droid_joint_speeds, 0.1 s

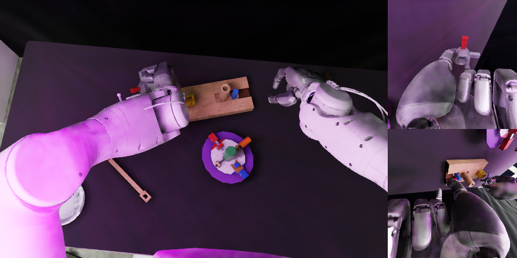R joints 98 -31 -34 69 -51 -4 -20, 592 -130 97, 1 35 -94, -95 31 10, 25, tips -46 -78 198, -43 -111 198, -24 -78 97, -4 -79 90, 16 -86 80. L joints 101 -18 -48 72 -98 24 -32, 578 219 73, 19 70 -69, 97 -25 0, 35, tips -45 79 195, -45 125 196, -24 82 99, -5 83 92, 16 87 82. Camera 238 50 953, 26 3 -97, 11 -99 0

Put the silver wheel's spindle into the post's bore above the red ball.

[0.00, 0.00, 0.00, 0.00, 0.00, 0.00, 0.00, 0.72, 0.000, 0.000, 0.000, 0.000, 0.000, 0.000, 0.000, 0.000, 0.000, 0.000, 0.000, 0.000, 0.000, 0.000, 0.000, 0.05, -0.03, 0.00, 0.04, 0.00, 0.02, 0.00, 1.00, 0.000, 0.000, 0.000, 0.000, 0.000, 0.000, 0.000, 0.000, 0.000, 0.000, 0.000, 0.000, 0.000, 0.000, 0.000]
